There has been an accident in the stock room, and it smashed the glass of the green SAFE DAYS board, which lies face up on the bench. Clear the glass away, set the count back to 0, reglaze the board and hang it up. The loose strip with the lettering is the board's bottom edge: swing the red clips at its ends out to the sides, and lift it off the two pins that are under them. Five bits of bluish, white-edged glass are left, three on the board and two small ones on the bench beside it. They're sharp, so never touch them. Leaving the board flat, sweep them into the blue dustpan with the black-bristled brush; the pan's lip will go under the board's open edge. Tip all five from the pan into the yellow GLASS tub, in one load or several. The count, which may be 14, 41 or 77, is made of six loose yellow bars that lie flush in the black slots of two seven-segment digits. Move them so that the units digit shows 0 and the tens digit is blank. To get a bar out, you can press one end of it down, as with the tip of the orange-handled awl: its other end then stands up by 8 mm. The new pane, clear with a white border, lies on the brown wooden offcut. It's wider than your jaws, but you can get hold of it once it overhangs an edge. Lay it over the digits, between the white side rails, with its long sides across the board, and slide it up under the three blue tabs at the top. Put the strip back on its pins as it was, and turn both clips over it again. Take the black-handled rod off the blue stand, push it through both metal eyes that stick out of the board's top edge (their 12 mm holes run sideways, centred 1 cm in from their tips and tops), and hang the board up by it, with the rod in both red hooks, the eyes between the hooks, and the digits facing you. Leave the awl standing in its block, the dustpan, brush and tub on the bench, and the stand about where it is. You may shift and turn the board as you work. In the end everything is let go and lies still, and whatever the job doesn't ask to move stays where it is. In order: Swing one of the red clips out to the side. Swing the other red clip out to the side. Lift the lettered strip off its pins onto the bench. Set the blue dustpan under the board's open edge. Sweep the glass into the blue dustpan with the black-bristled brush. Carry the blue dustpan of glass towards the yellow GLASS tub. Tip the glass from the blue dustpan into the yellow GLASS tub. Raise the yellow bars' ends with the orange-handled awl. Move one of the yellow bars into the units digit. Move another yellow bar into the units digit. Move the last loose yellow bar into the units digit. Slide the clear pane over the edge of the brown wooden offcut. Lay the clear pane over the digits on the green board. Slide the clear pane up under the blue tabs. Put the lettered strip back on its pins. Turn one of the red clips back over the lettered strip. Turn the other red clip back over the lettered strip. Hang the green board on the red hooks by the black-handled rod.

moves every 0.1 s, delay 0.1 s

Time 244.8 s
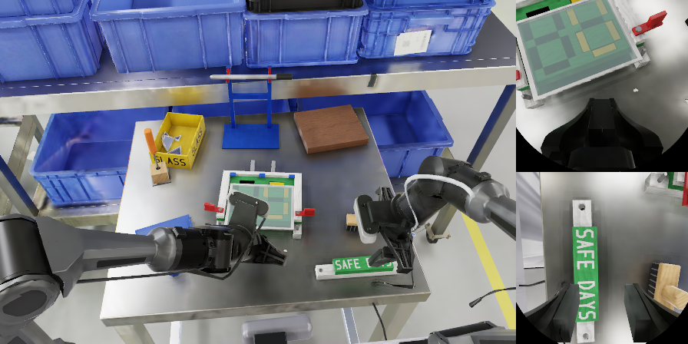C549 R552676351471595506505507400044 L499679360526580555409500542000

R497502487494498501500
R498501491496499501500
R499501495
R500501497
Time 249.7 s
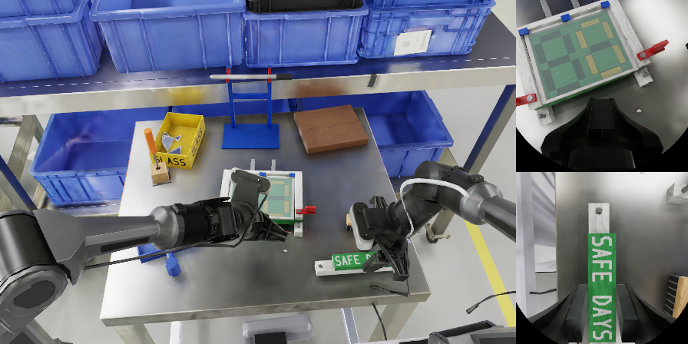C549 R549677348468595501507504400028 L500672367525580555409501541000

R492462504508501505490 L464494506493494504500
R481472511506503504490 L462501507492494504500
R471481517503504502490 L463502507492495503500
R464486523502505501490 L463502507492495503500
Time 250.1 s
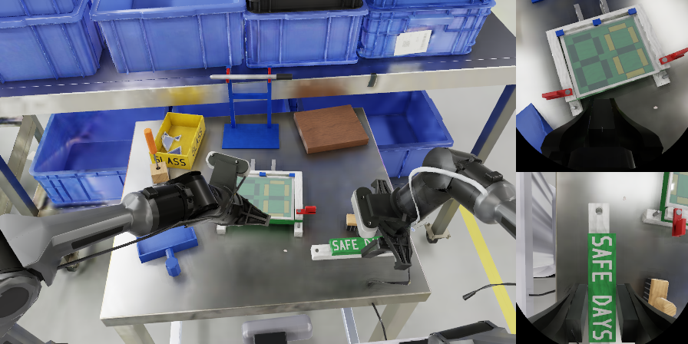C549 R545667350464593507508510401028 L489667370521583552407501536000

R473491521502505500490 L473503504493497502500
R472491522503506500490 L474503504493497502500
R468490523503505501490 L472502505493496502500
R462488526503506502490 L468502507492495502500
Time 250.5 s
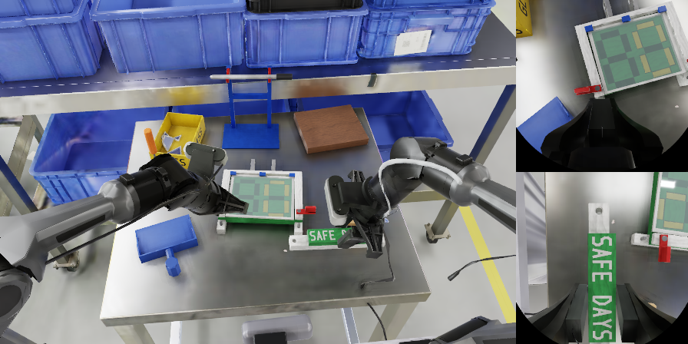C549 R535665354465594506505508400028 L478665373517586548405501531000

R468488523504505502490 L474503504493496501500
R468486522504505502490 L477504502493497501500
R465485522503504502490 L477504502493497501500
R460483524503505502490 L475503504493497501500
